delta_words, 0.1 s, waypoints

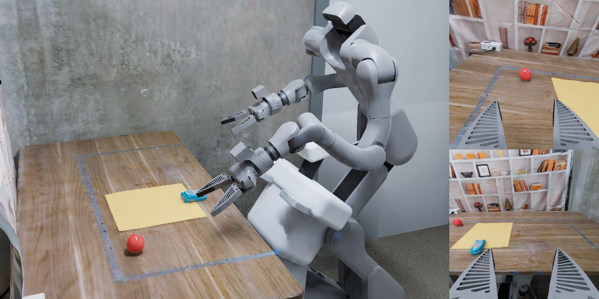R 16 659 2080, -87 37 -31, -33 1 94, 119. L -54 720 1493, -79 54 -29, -41 -12 90, 104. Camera 845, 0 34 94, 100 0 0

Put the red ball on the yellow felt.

R close 1 L left 35 down 6 near 13 tipaway 0 open 2
